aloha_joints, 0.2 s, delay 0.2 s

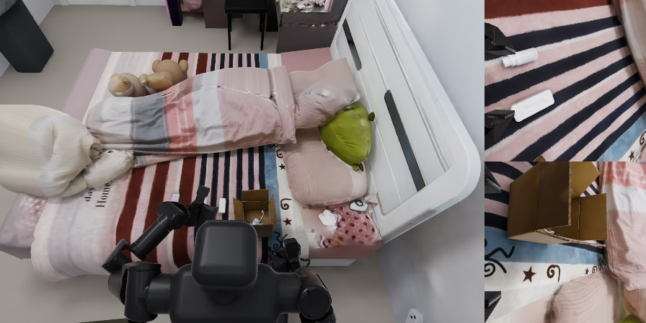R joints 60 -18 -1 -142 -15 24 -4, 265 -221 135, 82 15 -55, 17 -99 -2, 105. L joints -17 37 -40 -106 65 54 32, 463 125 76, 56 -24 -79, -39 -92 0, 71. Camera -108 -39 1360, 55 -1 -83, 0 -100 1
[-0.296, 0.649, -0.690, -1.847, 1.138, 0.941, 0.558, 0.68, 1.047, -0.321, -0.020, -2.473, -0.254, 0.426, -0.067, 1.00]

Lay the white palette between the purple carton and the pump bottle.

[-0.303, 0.606, -0.743, -1.837, 1.075, 0.909, 0.544, 0.68, 1.047, -0.321, -0.020, -2.473, -0.254, 0.426, -0.067, 1.00]
